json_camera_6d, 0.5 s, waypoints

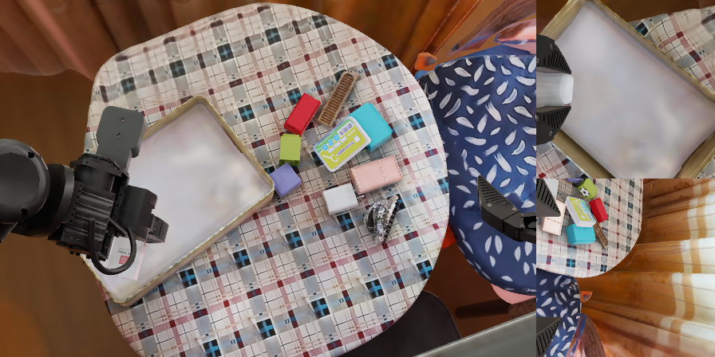R 309 -28 807, -37 -55 75, 89 -44 12, 108. L -188 72 881, -7 24 97, 97 22 2, 38. Camera 970, 0 -25 -97
{"right": {"position": [0.309, -0.028, 0.807], "rotation": [-0.265, -0.713, -0.649, 0.889, -0.441, 0.121], "gripper": 0.108}, "left": {"position": [-0.188, 0.072, 0.881], "rotation": [0.211, -0.946, 0.247, 0.975, 0.223, 0.020], "gripper": 0.038}}

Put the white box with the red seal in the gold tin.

{"right": {"position": [0.309, -0.028, 0.807], "rotation": [-0.265, -0.713, -0.649, 0.889, -0.441, 0.121], "gripper": 0.108}, "left": {"position": [-0.196, 0.081, 0.917], "rotation": [0.116, -0.960, 0.254, 0.990, 0.132, 0.045], "gripper": 0.000}}
